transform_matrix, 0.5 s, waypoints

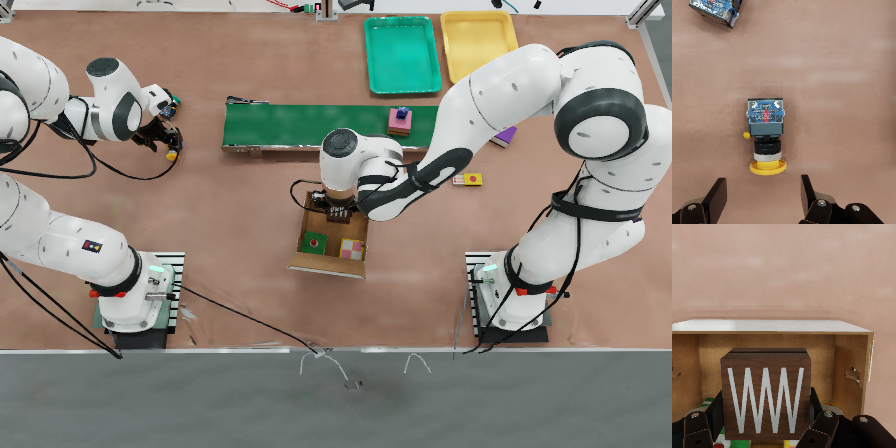R 164 -38 100, -3 -2 -100, -13 -99 2, 67. L 384 488 72, 0 0 -100, -1 -100 0, 64. Camera -224 -12 1124, 33 -2 -95, -1 -100 1
right matrix: 0.991 -0.133 -0.030 0.164 -0.133 -0.991 -0.016 -0.038 -0.028 0.020 -0.999 0.100; gripper: 0.067
left matrix: 1.000 -0.015 -0.005 0.384 -0.015 -1.000 -0.002 0.488 -0.005 0.003 -1.000 0.072; gripper: 0.064

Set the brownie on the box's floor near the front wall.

right matrix: 0.989 -0.151 0.000 0.170 -0.151 -0.989 -0.002 -0.028 0.000 0.002 -1.000 0.078; gripper: 0.052
left matrix: 1.000 -0.011 -0.002 0.382 -0.011 -1.000 -0.004 0.487 -0.002 0.004 -1.000 0.075; gripper: 0.065
